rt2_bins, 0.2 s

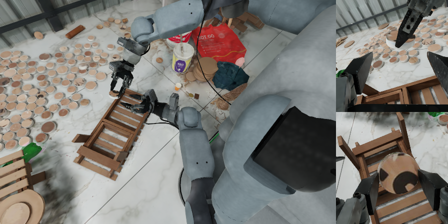R 499 222 294, -15 69 -70, 99 11 -10, 49. L 437 206 299, 89 42 -18, 33 -87 -37, 70. Camera 84 395 933, 25 -40 -88, -69 -71 13

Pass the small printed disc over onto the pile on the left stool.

0 128 129 127 128 128 128 161 129 127 128 128 128 128 80
